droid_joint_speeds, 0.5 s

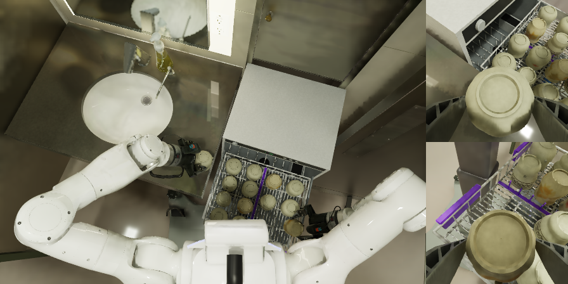R joints 46 -56 -134 -123 2 -45 -24, 118 -265 -27, -11 63 -77, 93 34 14, 64. L joints -61 -35 75 -123 -86 20 -28, 353 105 73, 14 -55 -82, -93 -35 7, 66. Camera 80 46 1135, 31 2 -95, 3 -100 -1

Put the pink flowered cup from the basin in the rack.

[-0.03, 0.01, -0.24, -0.24, 0.42, 0.04, -0.11, 0.37, 0.61, -0.49, -0.52, -0.29, 0.00, -0.28, 0.42, 0.36]
